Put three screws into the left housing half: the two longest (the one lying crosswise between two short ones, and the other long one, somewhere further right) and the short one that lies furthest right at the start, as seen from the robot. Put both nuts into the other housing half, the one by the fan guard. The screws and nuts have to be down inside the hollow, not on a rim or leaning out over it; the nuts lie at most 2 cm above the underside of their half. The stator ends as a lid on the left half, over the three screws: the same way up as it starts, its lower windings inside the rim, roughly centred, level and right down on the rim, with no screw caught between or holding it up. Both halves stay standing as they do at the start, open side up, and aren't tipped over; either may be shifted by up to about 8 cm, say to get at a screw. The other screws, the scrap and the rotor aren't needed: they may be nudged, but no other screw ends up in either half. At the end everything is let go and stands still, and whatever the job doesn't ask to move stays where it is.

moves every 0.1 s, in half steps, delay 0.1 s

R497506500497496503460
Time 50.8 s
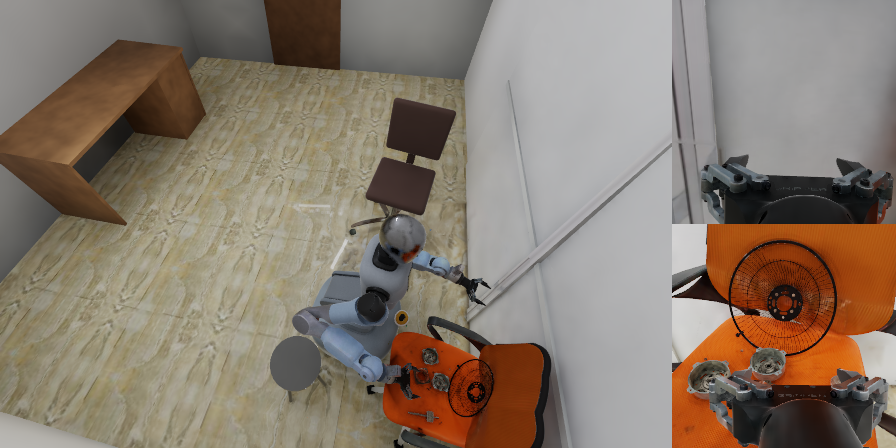C556 R598903302581557487488495401104e465863366 L703897405583524449448498414104e560897480

R493514502496494507460
R486524504494486516460e471458436
R482530505490478523460e469444407
R479536502486476528460
R479536502486476528468
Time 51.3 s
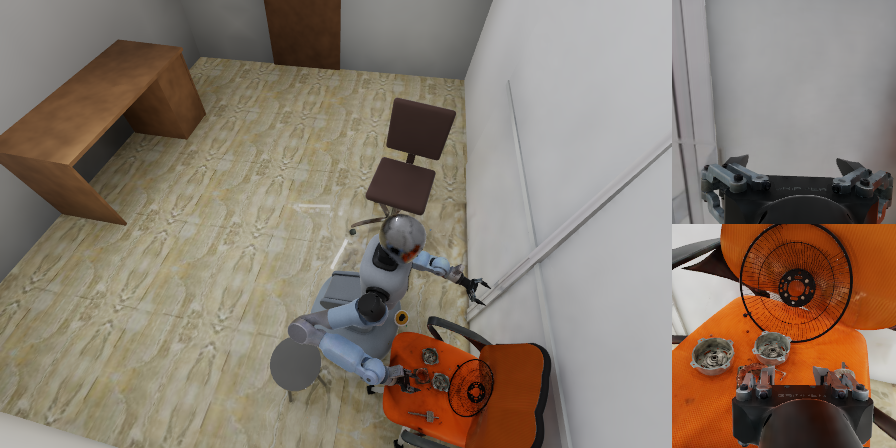C556 R596907303574566492502487401040e461855352 L703897405583524449448498414103e560897480

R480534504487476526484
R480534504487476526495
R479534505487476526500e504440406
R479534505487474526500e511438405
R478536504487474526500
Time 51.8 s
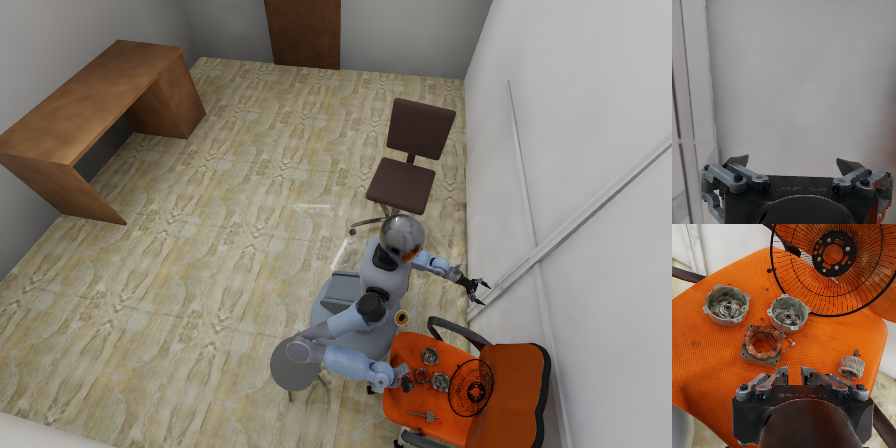C556 R591915303560580497525478406017e461845332 L703897405583524449448498414103e560897480

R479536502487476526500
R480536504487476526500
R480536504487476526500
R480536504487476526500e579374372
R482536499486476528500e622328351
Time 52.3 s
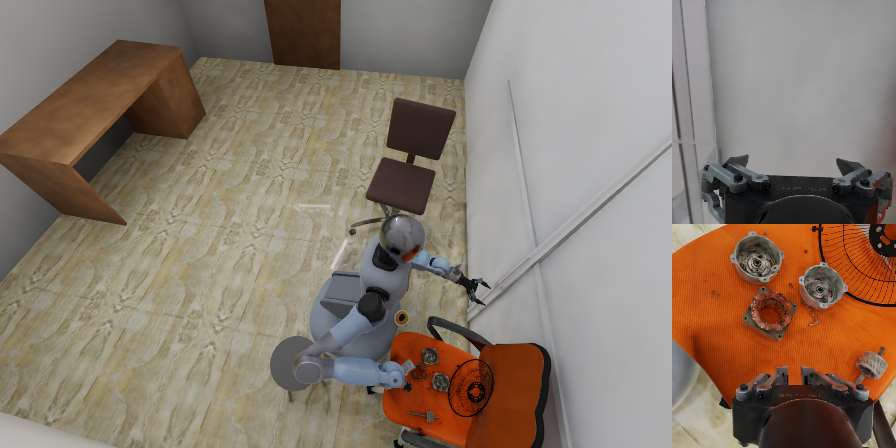C556 R586923303539592498553476419017e471830307 L703897405583524449448498414103e560897480

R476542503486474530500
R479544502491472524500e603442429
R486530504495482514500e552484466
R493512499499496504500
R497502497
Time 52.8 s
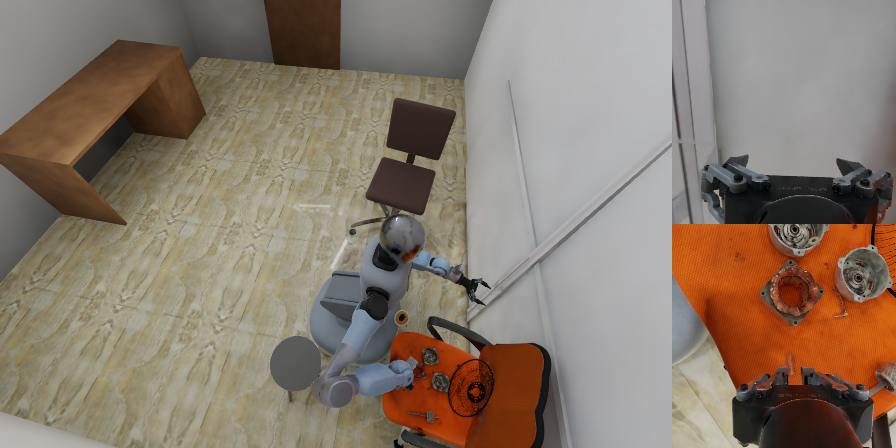C556 R583930303523597496571480432017e493807285 L703897405583524449448498414103e560897480

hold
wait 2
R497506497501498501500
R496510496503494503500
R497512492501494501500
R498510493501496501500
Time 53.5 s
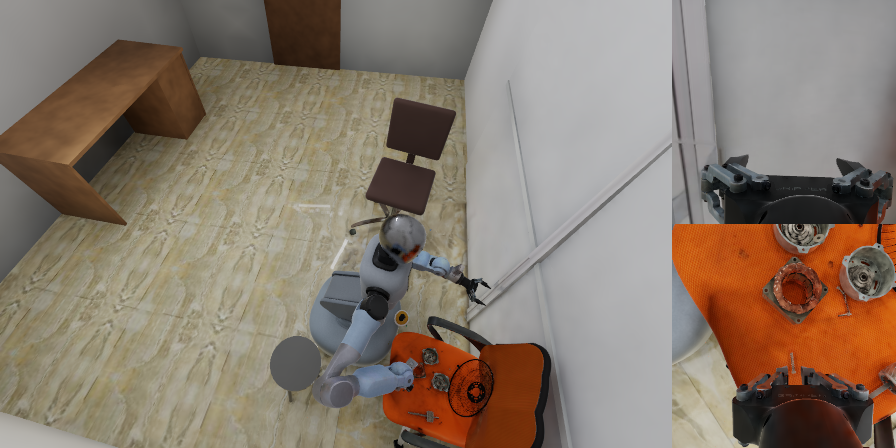C556 R582932303523597498573481434017e493808285 L703897405583524449448498414103e560897480

R496510496503494503500
R498512496501494501500e496518502
R498514493501494501500e494520503
R503506497
R504506493500498500500
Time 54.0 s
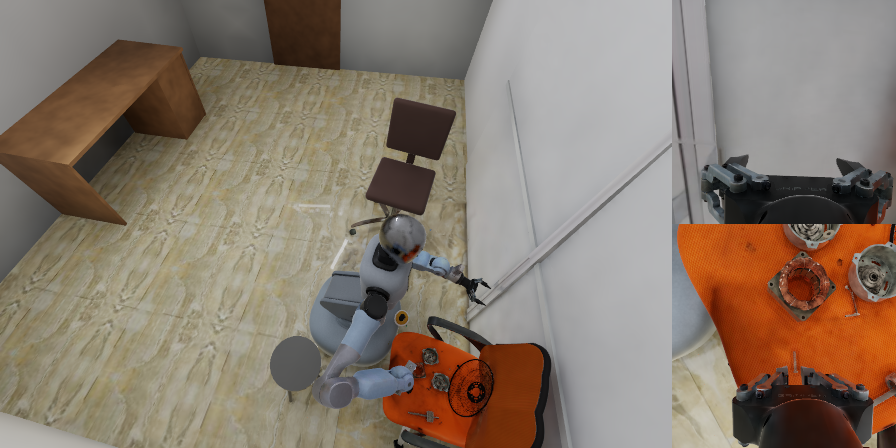C556 R582934302521598501576484437017e493810285 L703897405583524449448498414103e560897480

R500510497501494501500
R498514496501494501500
R498510496e497514500
R499510499501498501500e497514500
R504508498500498500500
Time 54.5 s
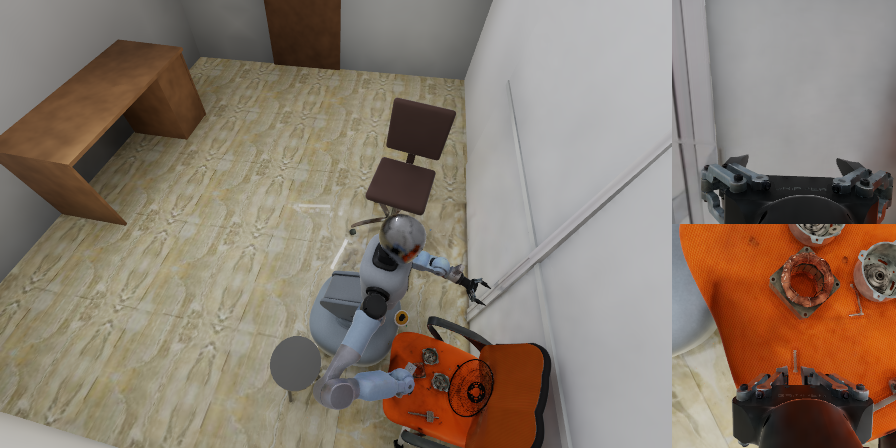C556 R582937301521598503579485440017e494811284 L703897405583524449448498414103e560897480

R503512497500496500500
R503512497
R501514496501496501500
R500514500
R499514499
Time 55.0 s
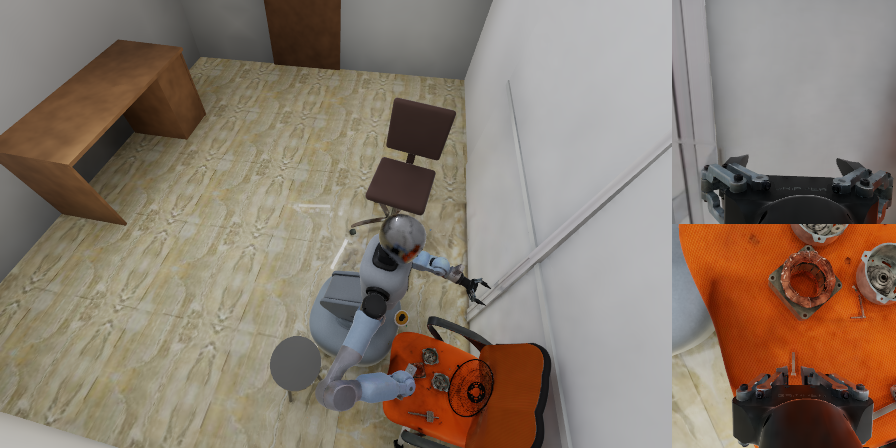C556 R583939301521598505581486442017e496812283 L703897405583524449448498414103e560897480

R499514501
R499514501501498501500
R499510501
R499508499
R499506501
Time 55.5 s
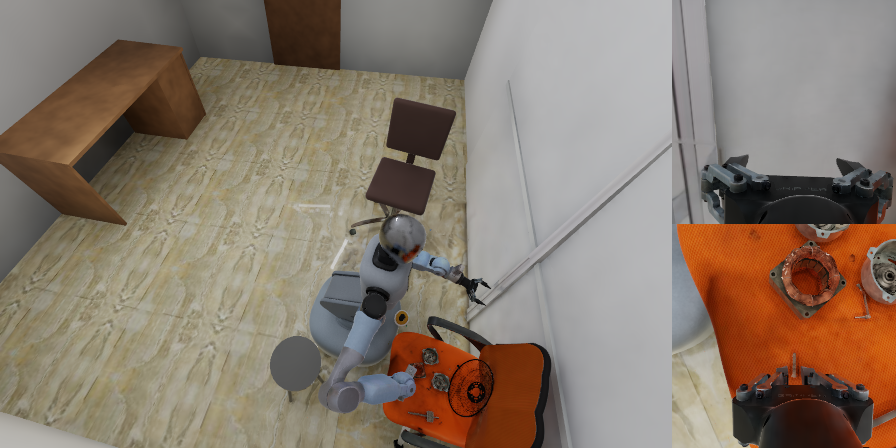C556 R583942301520598505581486443017e498812282 L703897405583524449448498414103e560897480

R500506500
R500506500
R500500500
R500500500
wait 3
R501504499
hold
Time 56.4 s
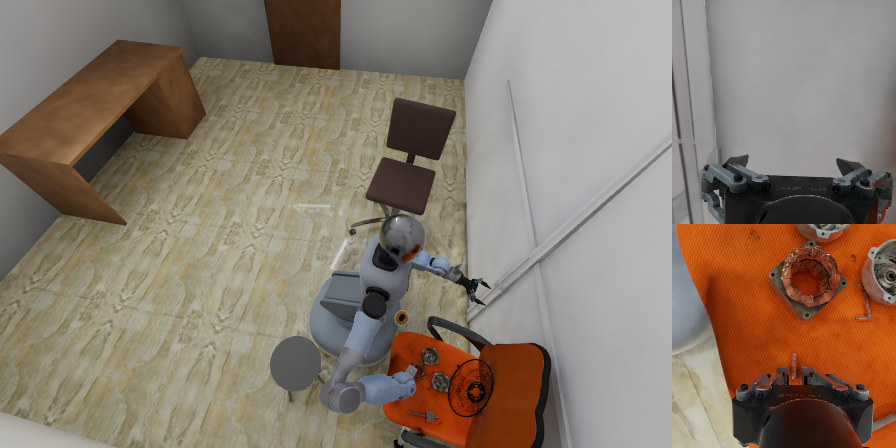C556 R584942301520598506581487443016e499812281 L703897405583524449448498414103e560897480

hold
R497502497
R497502497
R497502497
R497502497
R497502497
R499502499
R497502497500500500484
R497502497500500500484
R499502499500500500492
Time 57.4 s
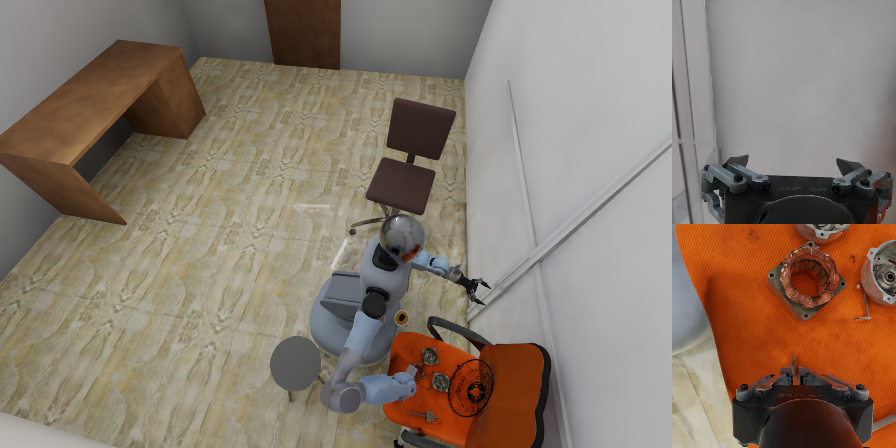C556 R584942301520598506581487443008e500812281 L703897405583524449448498414103e560897480

hold
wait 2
R503486500
R507470501
R540460498
R562460497
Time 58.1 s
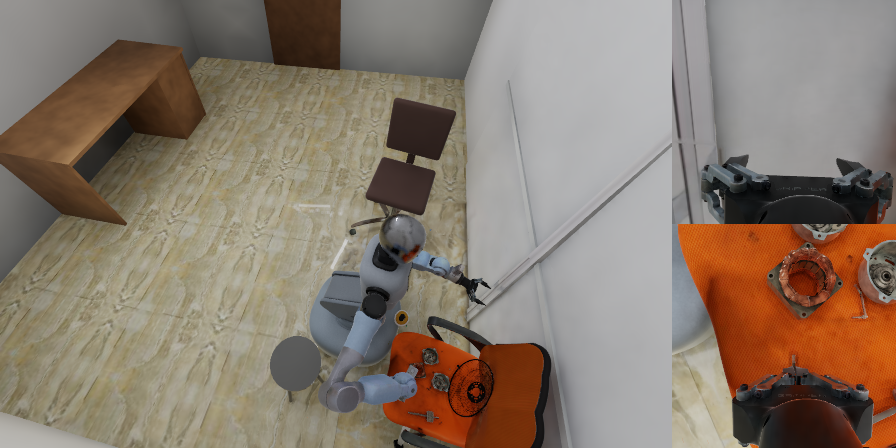C556 R584940301519598506581488443003e498812282 L703897405583524449448498414103e560897480

R551472495
R548476498
R558474504
R564470504
R552472520499502499498
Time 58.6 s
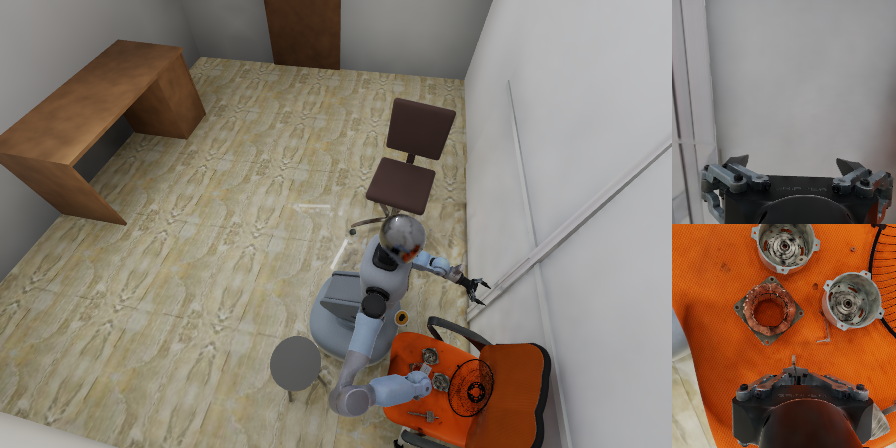C556 R598932301520598506581487443003e509812278 L703897405583524449448498414103e560897480

R546470539499504501498
R545468546
R535476554500504503498
R527482560498510509498e663358502
R519480550493508510498e655370517
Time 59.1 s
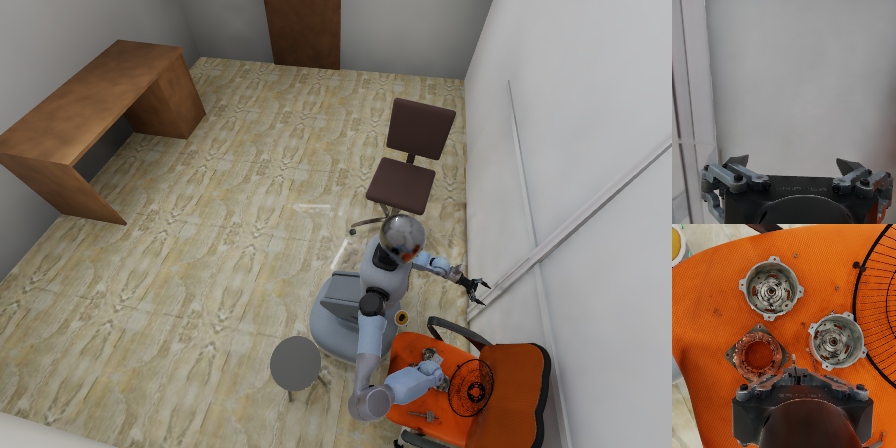C556 R609928311519598508579489440003e524807274 L703897405583524449448498414103e560897480

R515484549493508510498e630410529
R513494563499508510498
R511498562500506508498
R511502562500508508498e592472535
R511502559500508508498e588476537
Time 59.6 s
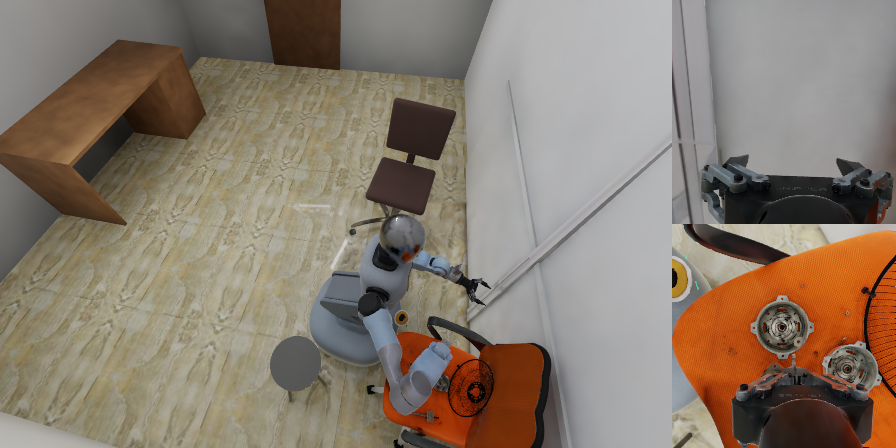C556 R613925326511599504574495433003e557786280 L703897405583524449448498414103e560897480

R512502549499506507498
R508500527
R505504524e544476532
R506506527500504503498e554468541
R507504520
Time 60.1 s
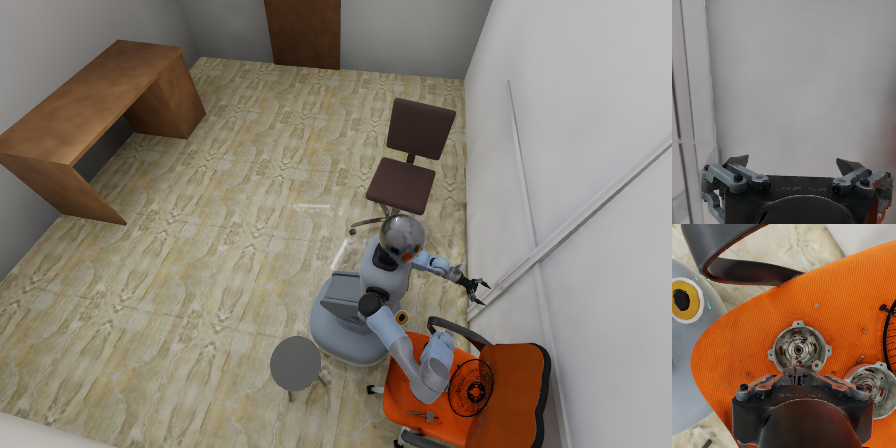C556 R615926337506600504570499428003e574782287 L703897405583524449448498414103e560897480

R508504515
R504504517501502501498e537476536
R501502511e538464545
R503502497
R499508499
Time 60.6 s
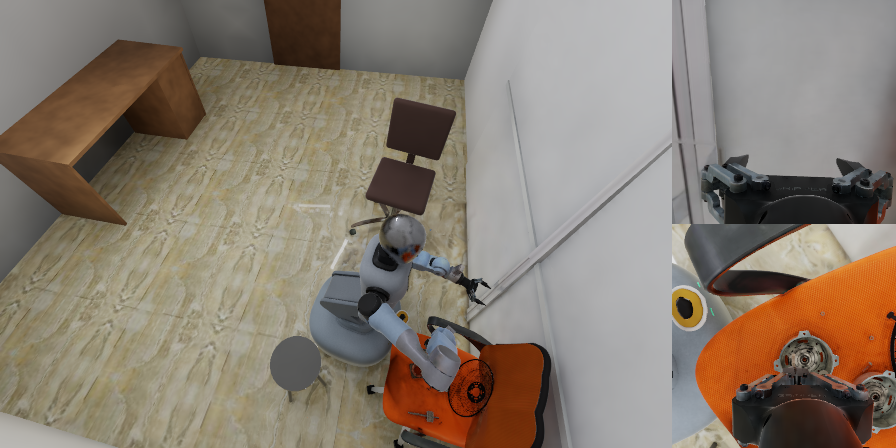C556 R616927341504600504569500427003e584776297 L703897405583524449448498414103e560897480

R500512503e530482535
R499514501e539476546
R501506496
hold
Re506494508
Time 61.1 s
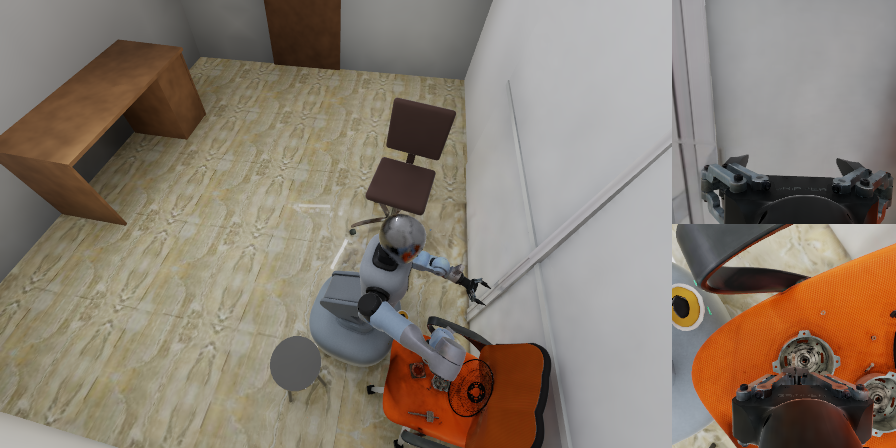C556 R616929341504600503569500427003e589773303 L703897405583524449448498414103e560897480

Re506494508
hold
hold
hold
R499512501
R500524500
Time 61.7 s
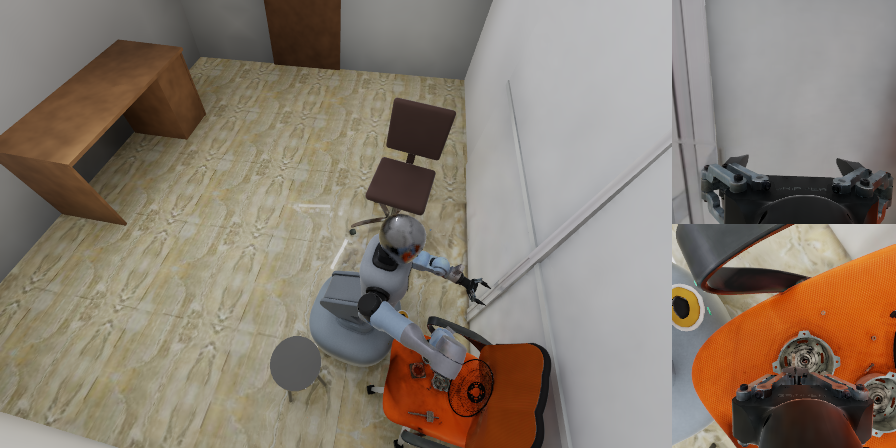C556 R616930342504600504568500427003e590773304 L703897405583524449448498414103e560897480

R497524497e525510517
R500520497e522504520
R499516499
R499516499
R499514499
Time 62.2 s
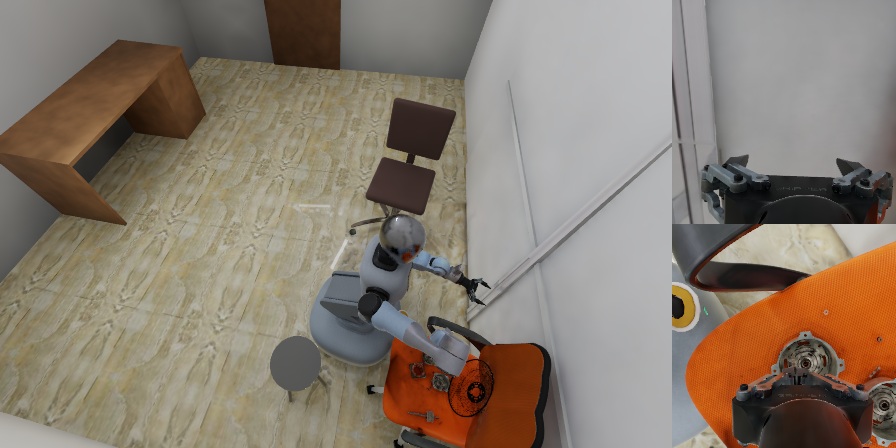C556 R616934342504600504569500427003e594775306 L703897405583524449448498414103e560897480

R499512499
R500512500
R500512500
R500508500500500500514
R500504500500500500508
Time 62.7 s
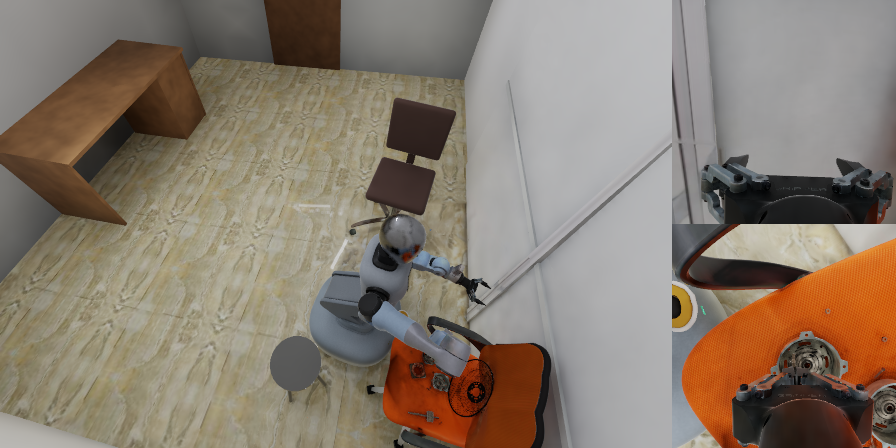C556 R616937341504600504568500427004e596778306 L703897405583524449448498414103e560897480

R500502500500500500505
hold
hold
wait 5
R506480500499504499500
R510458501499508499500
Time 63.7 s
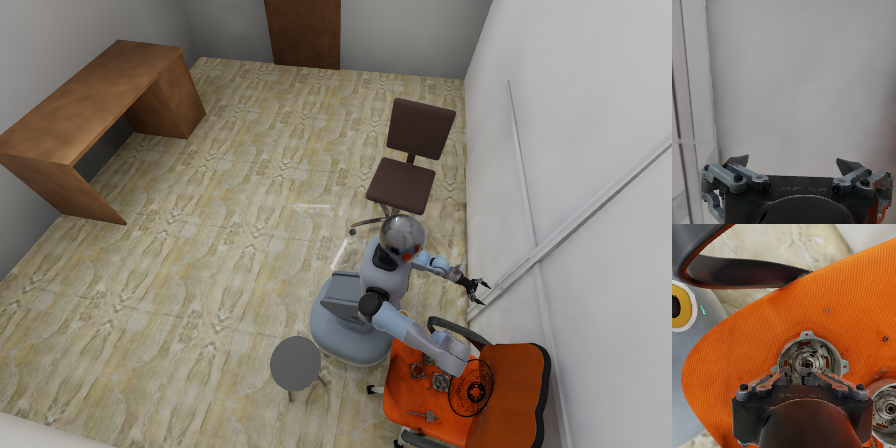C556 R616937341504600503568500426011e596778306 L703897405583524449448498414103e560897480

R534454510500514497500
R553464516498518496500
R560472511498518496500
R564484512498518496505
R566496511497520494505e524506524
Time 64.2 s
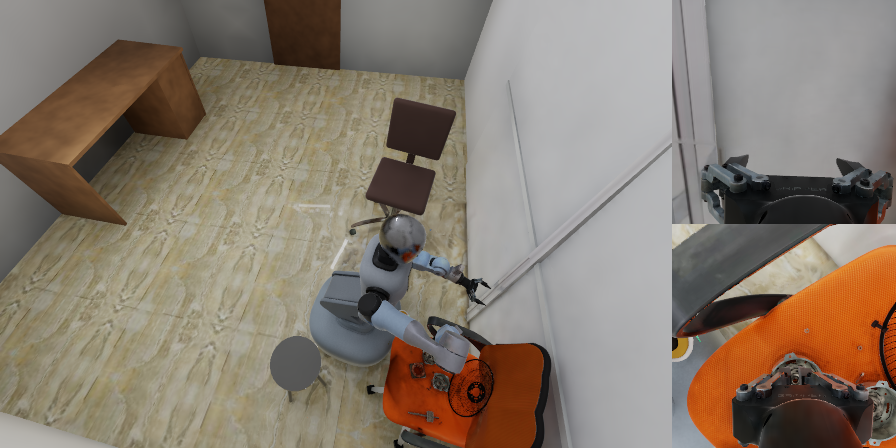C556 R626929344506600502556498417012e595773308 L703897405583524449448498414103e560897480

R557502514498518496500
R533502506500510497500
R516514501499504499500
R506526503500506500500
R504528504
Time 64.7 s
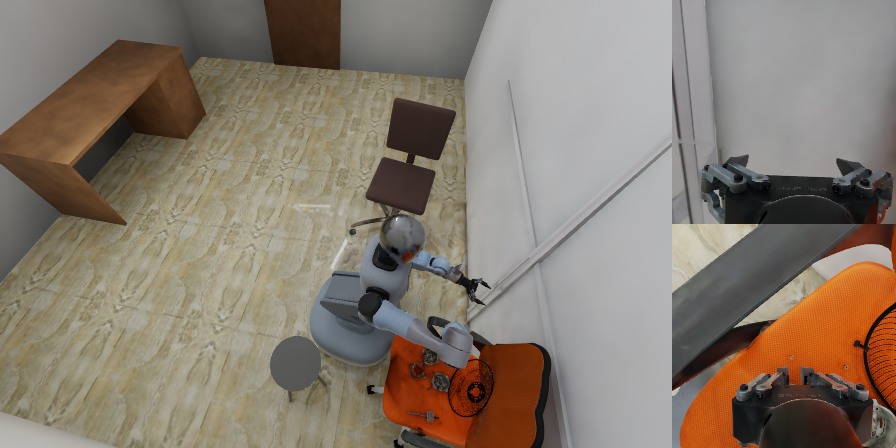C556 R636930346509600499546495411016e599775311 L703897405583524449448498414103e560897480

R504522501500504500500
R504518501499504499500
R501510501e501518487
R499508501e498518485
R501510501
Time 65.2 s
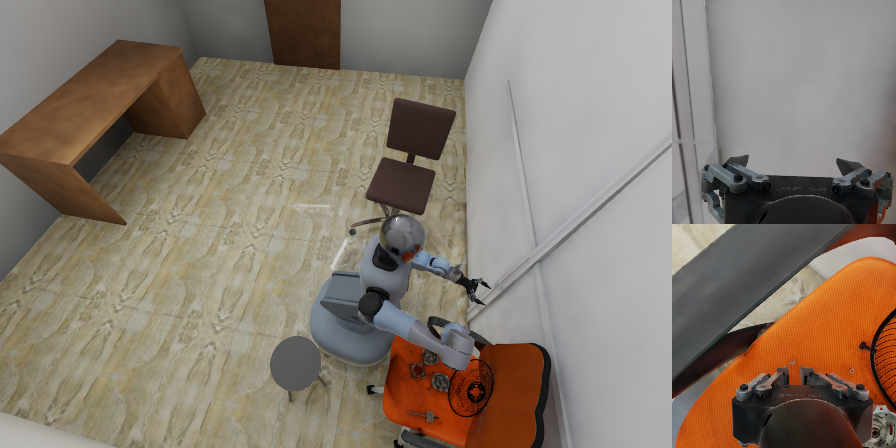C556 R637935346510599499544494410016e601780311 L703897405583524449448498414103e560897480

R500512503
R501512501
R501512501
R500506500
hold
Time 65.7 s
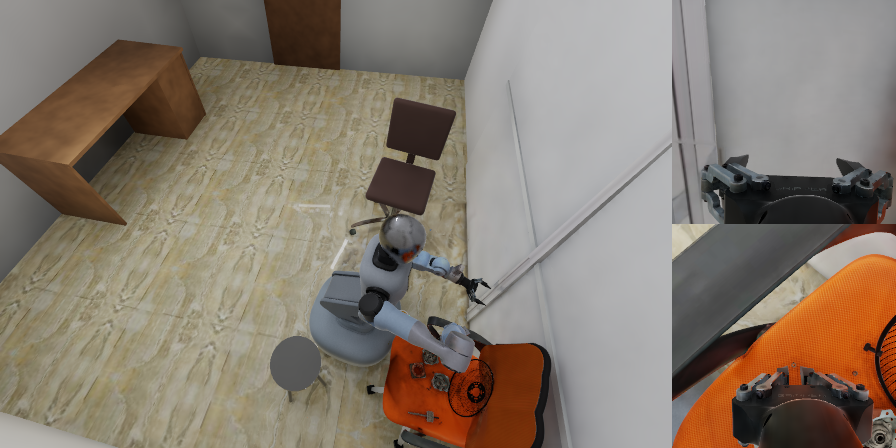C556 R637938346510600499544495410016e602783310 L703897405583524449448498414103e560897480

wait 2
R500506500
R499510499
R499512499
R500512500
R501512499
R501510499e500516492
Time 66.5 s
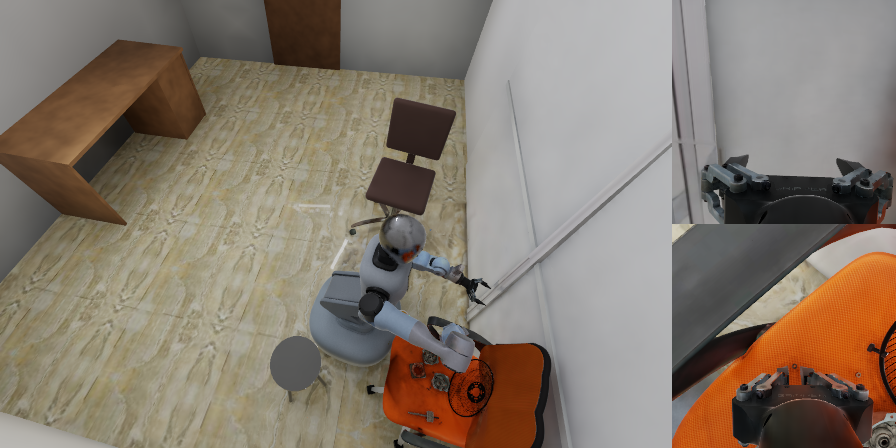C556 R637940346510600499544495410016e603785310 L703897405583524449448498414103e560897480

R500508500e498516490
R499506501
R500504500
R500500500
hold
hold
hold
R500502500
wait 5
R500502500500500500490
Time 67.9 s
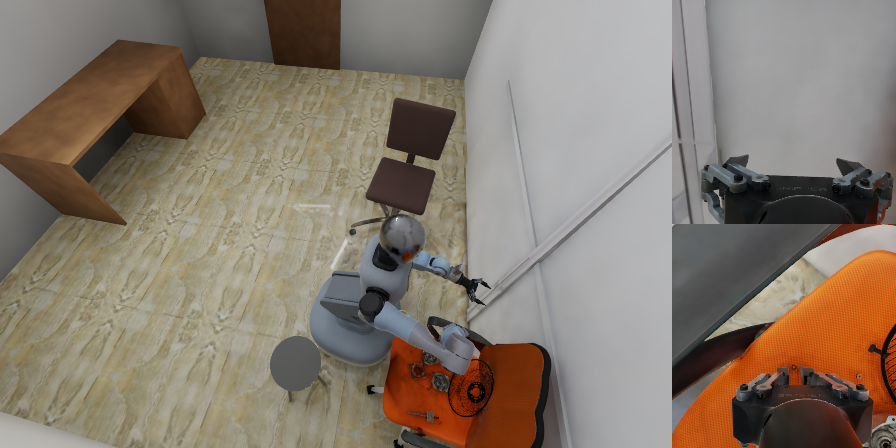C556 R638941346510599499544494410016e603787309 L703897405583524449448498414103e560897480

R500502500500500500490
R500502500500500500495
hold
hold
hold
R500500500500500500507
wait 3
R496482496500500500490
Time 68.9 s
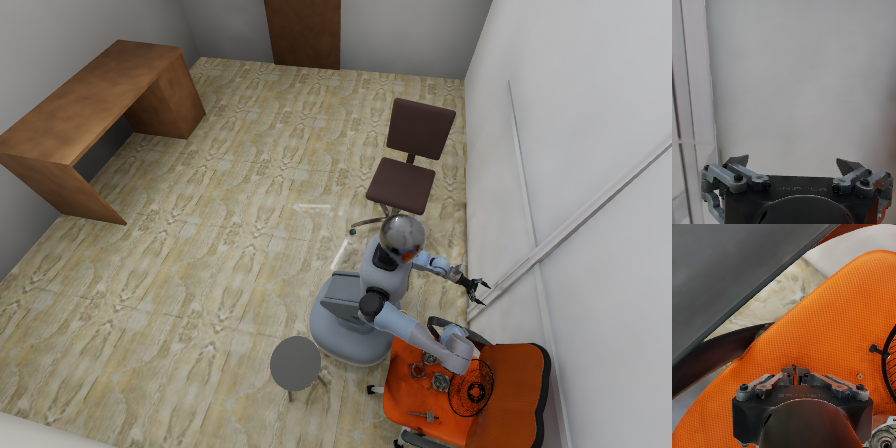C556 R638942346510600499544495410006e602787309 L703897405583524449448498414103e560897480

R493462493499500501495
R484450467499498504496
R475450445499498507496
R473458429497500506496
R474466439497498506496
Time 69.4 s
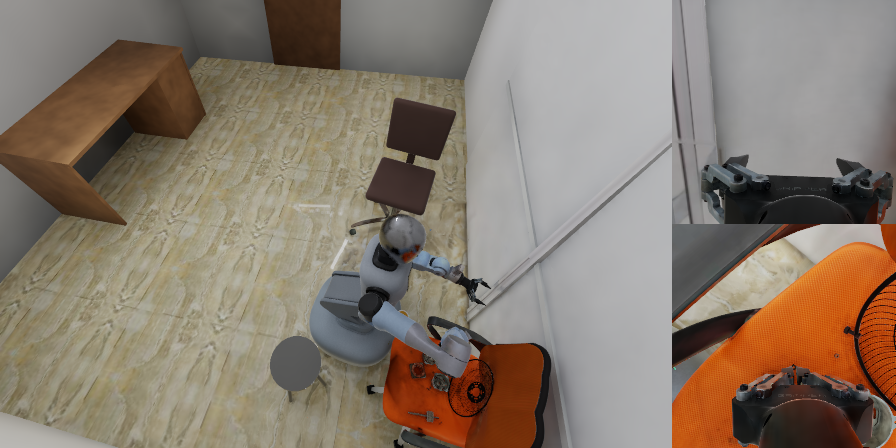C556 R634932337507600498545495411006e596779306 L703897405583524449448498414103e560897480

R476472446e482452516
R479472446499500504496e487448526
R477470436496498504496
R477474442496500504496
R478480447497500506496e488468516
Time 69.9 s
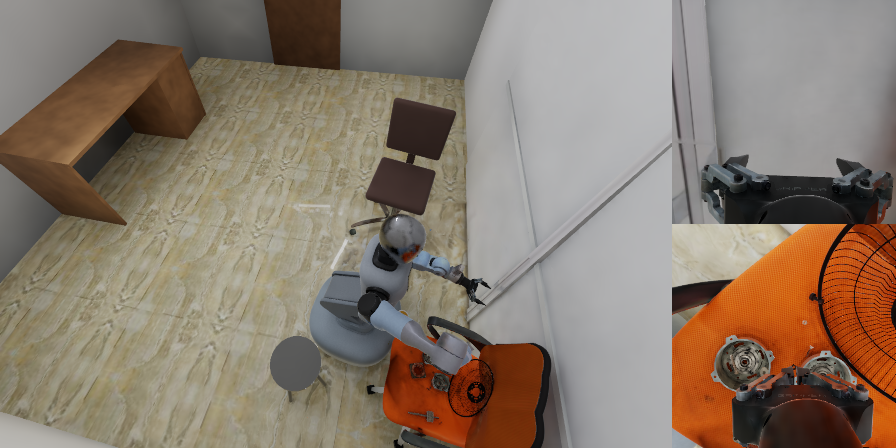C556 R628925322502600496546495412006e590769307 L703897405583524449448498414103e560897480

R481484450e498470526
R486486447497500503496
R490490467
R495506482499500501496
R497518489e522506517
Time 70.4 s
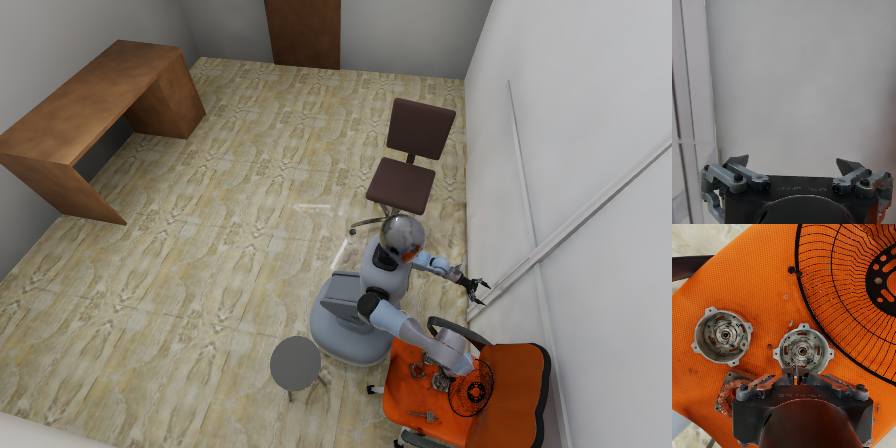C556 R624922312499600495547496412006e587764308 L703897405583524449448498414103e560897480

R495522490e525508517
R495516490
R495512493500500503496
R497510497
R500512497
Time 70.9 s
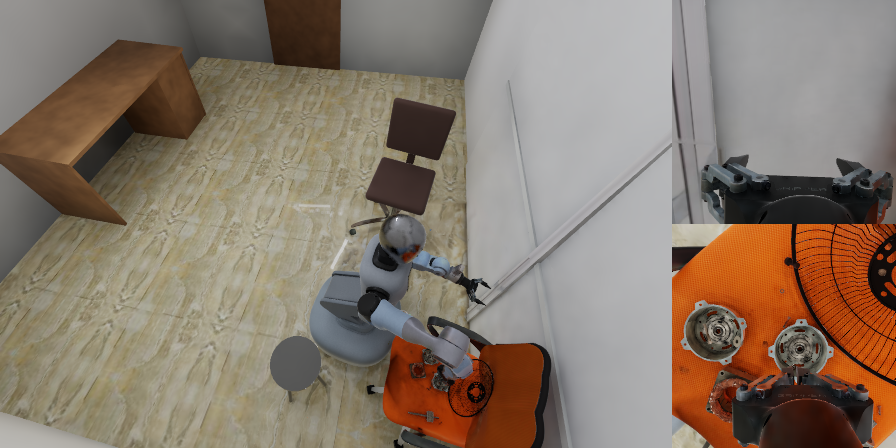C556 R623927310498600495547496412006e591766310 L703897405583524449448498414103e560897480

R500512500
R500512500
R500508500
hold
hold
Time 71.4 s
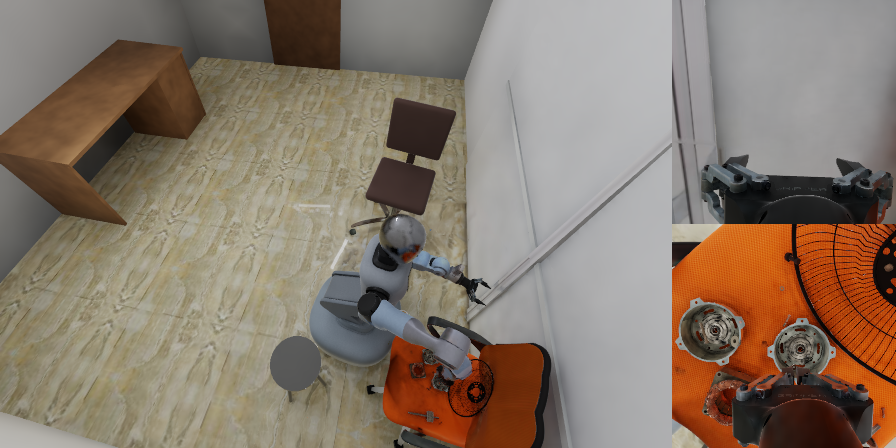C556 R623929309497600495548496412006e593769310 L703897405583524449448498414103e560897480

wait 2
R501514501
R501524501
R499522501
R501518501
R501516501
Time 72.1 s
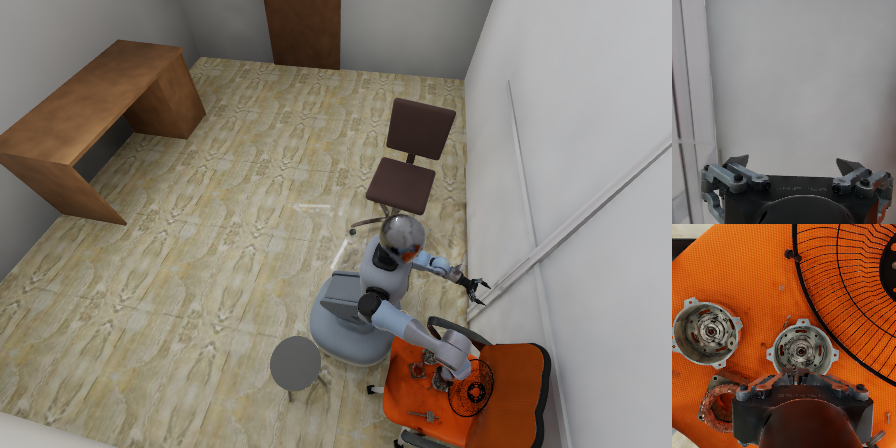C556 R623933309497600494548496412006e594771309 L703897405583524449448498414103e560897480

R499514501
R500512500
R500510500
R500510500
R501512501
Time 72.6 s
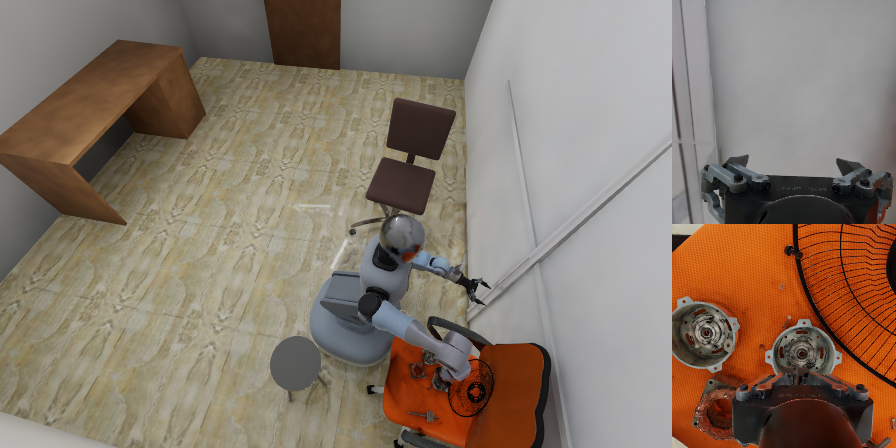C556 R623936309497600494548496412006e596774309 L703897405583524449448498414103e560897480

R501508501500500500514
R501502501500500500506
hold
hold
hold
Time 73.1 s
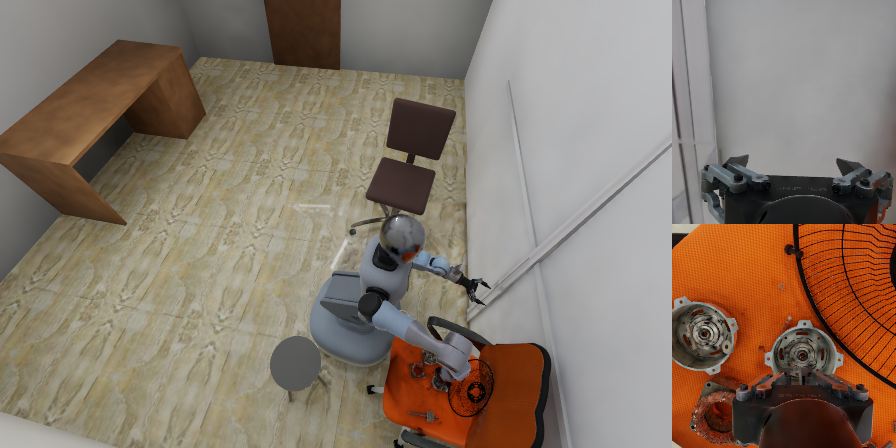C556 R623938309497600494548496412011e596775309 L703897405583524449448498414103e560897480

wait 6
R500476500
R500452500501498501500
R499452475504496501500
R495464446504496501500
R495470434504498501500
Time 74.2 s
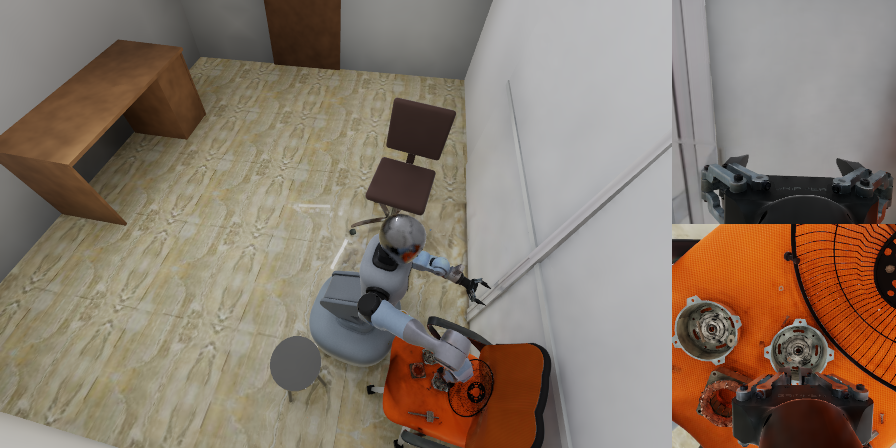C556 R623930306497600497550499413011e593770308 L703897405583524449448498414103e560897480

R500476432504496501505
R501484425503496500505
R499486421503498500500
R499490445
R500492443501498501500
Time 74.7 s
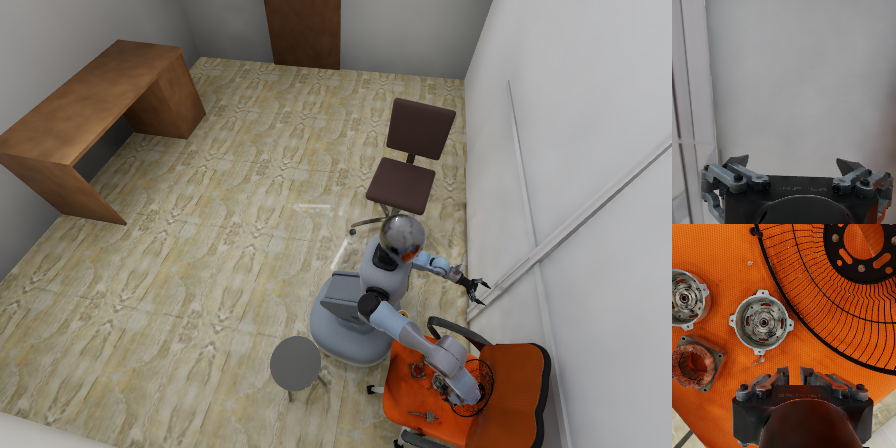C556 R622926291495600501553503415016e587769304 L703897405583524449448498414103e560897480

R497490438504496501500
R495490420503498500500
R496494445e485516475
R496502445503498503500e487524472
R496508442506494503500
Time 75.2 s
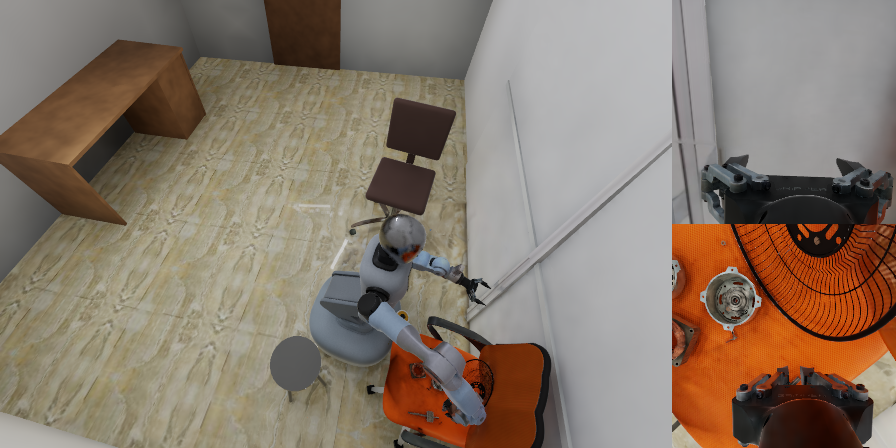C556 R622923276495600503555505416016e584771300 L703897405583524449448498414103e560897480

R498510434
R496506456501498501500
R493518478
R494530486
R493532493
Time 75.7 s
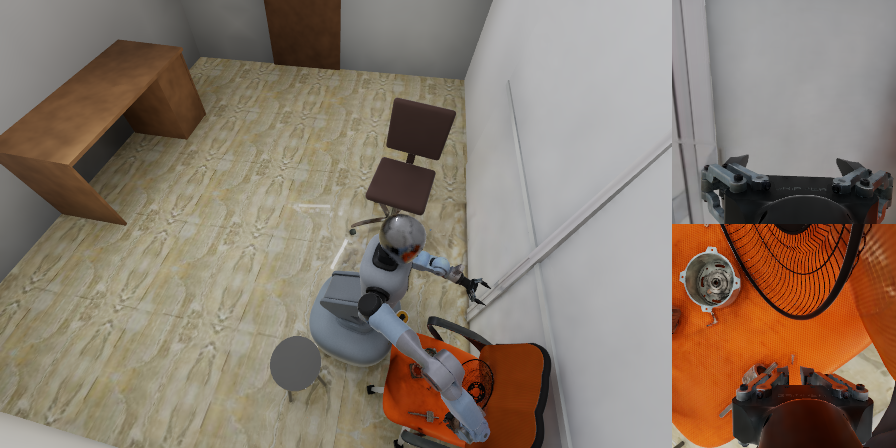C556 R621926265494600506558509419016e584778295 L703897405583524449448498414103e560897480

R496524496501498501500
R497518494
R496516496e494516489
R494514500e494514489
R496514502
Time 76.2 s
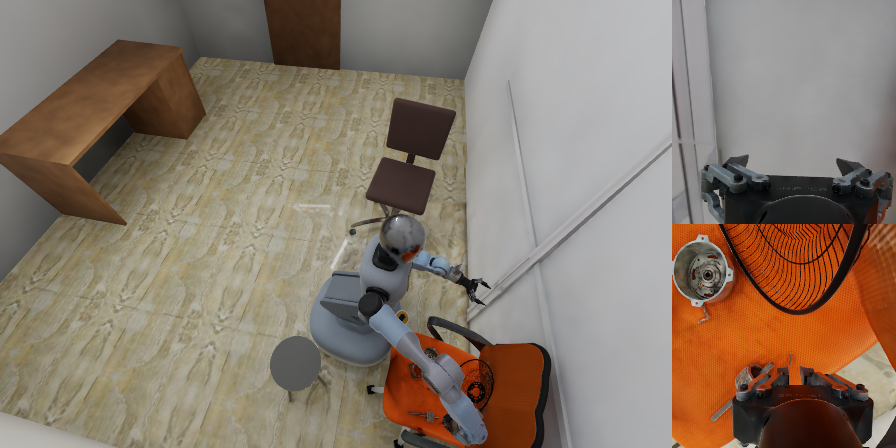C556 R621931264493600506558509419016e585783294 L703897405583524449448498414103e560897480

R496514502
R497514500
R497510500
R497504500
hold
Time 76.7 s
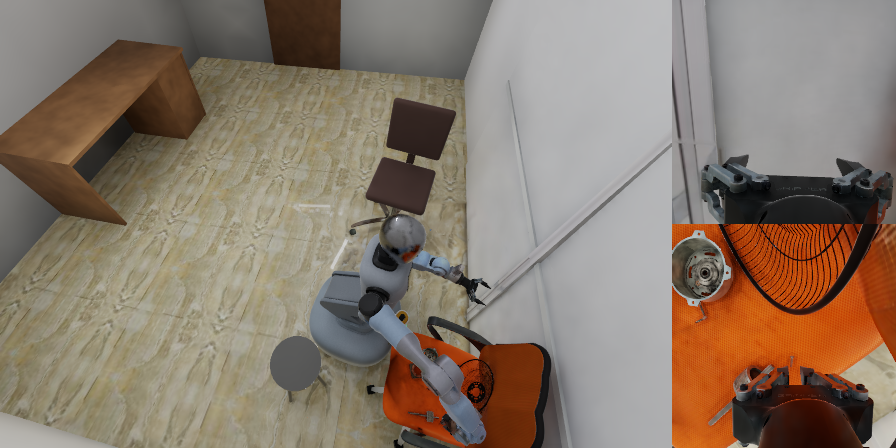C556 R620934264493600507558509419016e585785293 L703897405583524449448498414103e560897480

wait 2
R500496500506504505500
R503492500510510509500
R507498495510512509500
R504504498512512511500
R500508497507508507500
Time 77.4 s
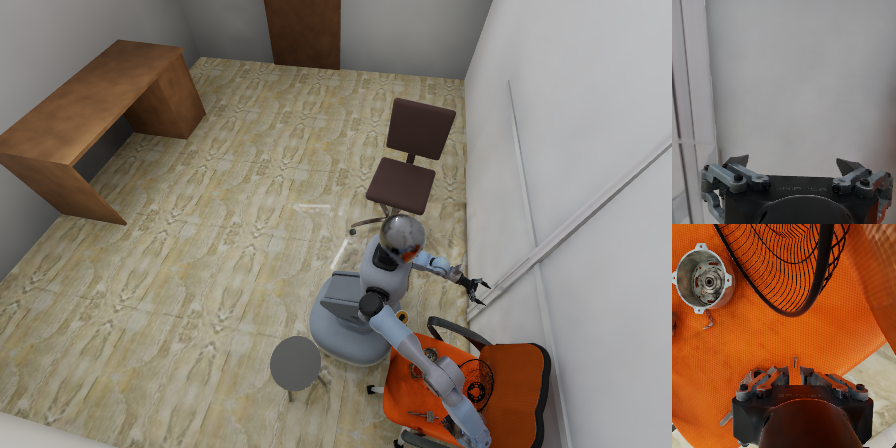C556 R620933266488598514553518417016e587788293 L703897405583524449448498414103e560897480

R504508493
R501504499
hold
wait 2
R499506501
R497510503
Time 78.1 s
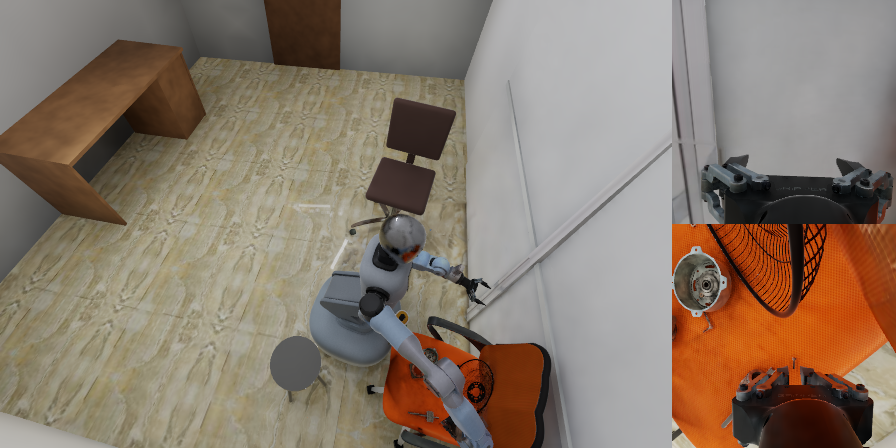C556 R620934265486597518549522416016e588792292 L703897405583524449448498414103e560897480

R497512503
R499508501
R499510501
R500512500
R499512501
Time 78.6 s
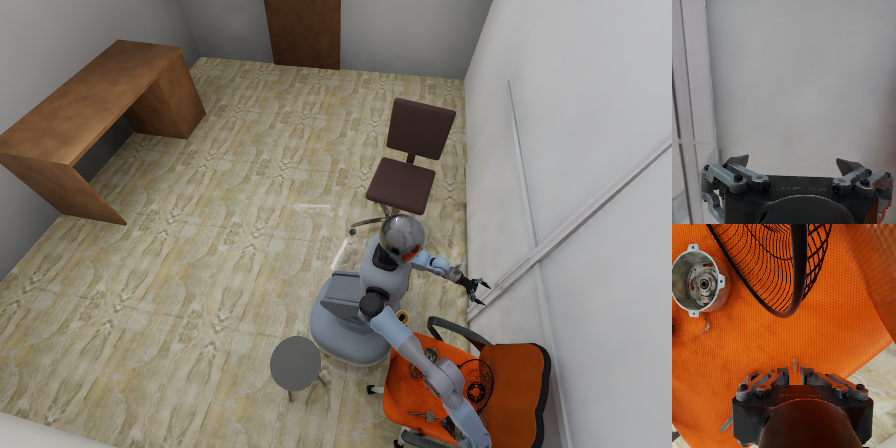C556 R620937266486597518549523416016e589794292 L703897405583524449448498414103e560897480

R499508501
R500506500
R500504500
R500504500
R500504500
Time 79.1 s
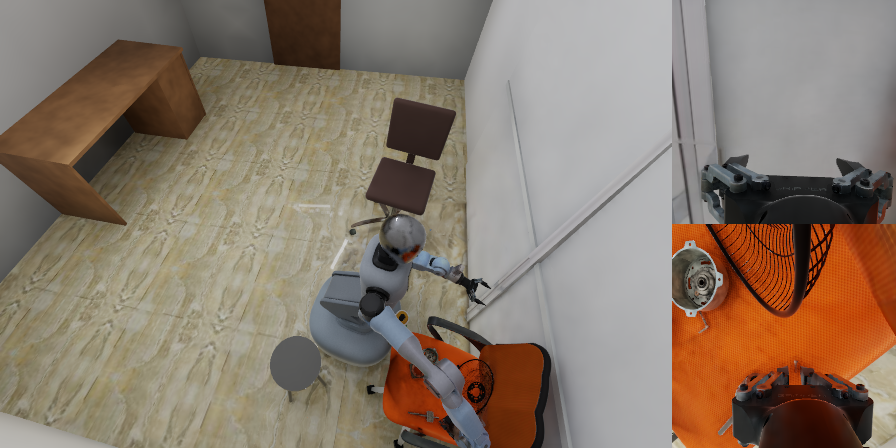C556 R620939266486597518549523416016e589795292 L703897405583524449448498414103e560897480

R500506500
R500506500
R500506500
R500500500
hold
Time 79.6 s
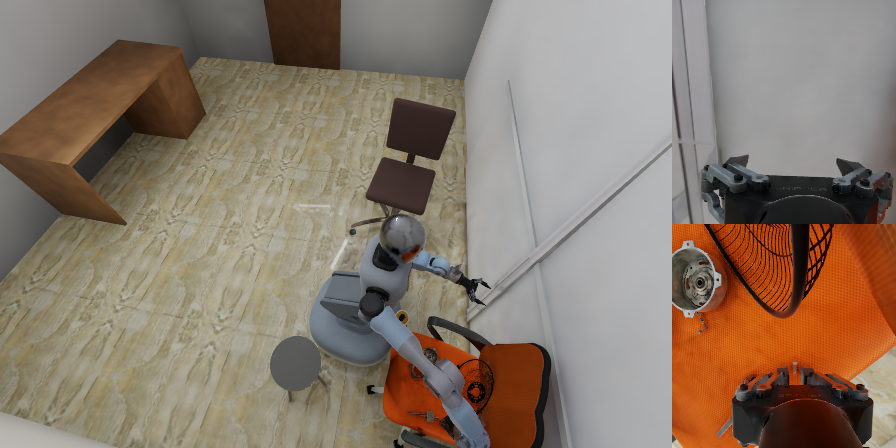C556 R620939266486597518549522416016e589796292 L703897405583524449448498414103e560897480

hold
hold
R500502500
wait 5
R500502500500500500485
R500502500500500500485
R500500500500500500493
hold
hold
